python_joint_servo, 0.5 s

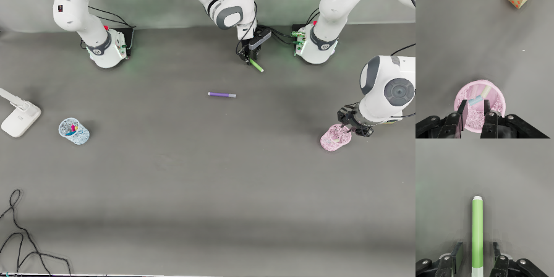R joints 91 47 -3 -94 -27 152 73, 38 210 17, 26 22 -94, 65 -76 0, 41. L joints 47 3 -47 -137 12 131 -144, 460 536 149, -13 12 -98, 71 71 -1, 23. Camera 832 34 1057, -34 -4 -94, -1 100 -4
right.servo_j([1.593, 0.826, -0.057, -1.639, -0.474, 2.644, 1.282])
right.gripper.move(0.041)
left.servo_j([0.817, 0.054, -0.828, -2.390, 0.213, 2.284, -2.522])
left.gripper.move(0.023)

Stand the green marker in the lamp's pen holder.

right.servo_j([1.593, 0.826, -0.057, -1.640, -0.478, 2.644, 1.282])
right.gripper.move(0.000)
